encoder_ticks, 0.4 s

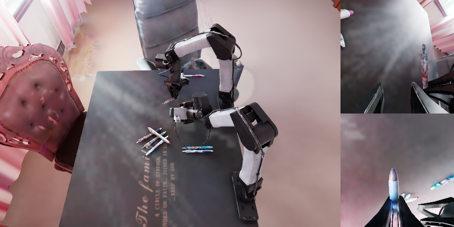R joints -23 103 67 -66 -29 101, 279 -261 78, 3 51 -86, -81 52 29, 9. L joints -62 106 51 21 -23 -69, 277 -156 90, 70 -49 -52, 1 -72 69, 36. Camera 316 455 948, -1 -57 -82, -100 2 0
1785,3218,2810,1302,1718,3192,9,1341,3255,2625,2290,1783,1264,36

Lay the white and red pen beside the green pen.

1805,3230,2826,1288,1652,3244,4,1328,3300,2657,2396,1752,1266,36
